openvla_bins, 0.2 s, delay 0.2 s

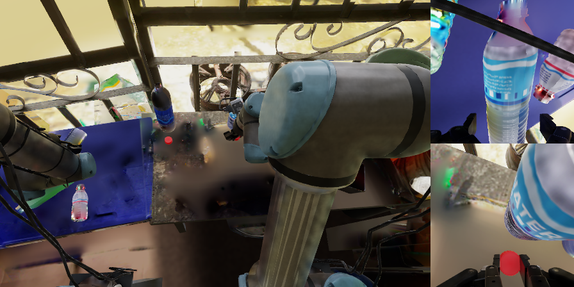R 86 -30 973, -11 26 96, 90 -38 21, 28. L -562 -4 933, -4 -4 100, -90 -44 -5, 81. Camera 867, 5 -46 -89

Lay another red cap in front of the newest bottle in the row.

128 127 128 128 128 128 0 128 128 128 128 128 128 237
